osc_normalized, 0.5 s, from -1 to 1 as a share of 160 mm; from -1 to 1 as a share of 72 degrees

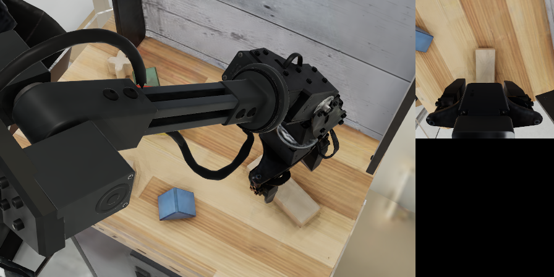R 296 -127 49, 1 0 -100, 92 -40 1, 51. Camera 16 -177 611, 44 22 -87, 46 -89 0

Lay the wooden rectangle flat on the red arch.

[0.015, 0.020, -0.091, -0.010, -0.009, 0.014, -1.00]
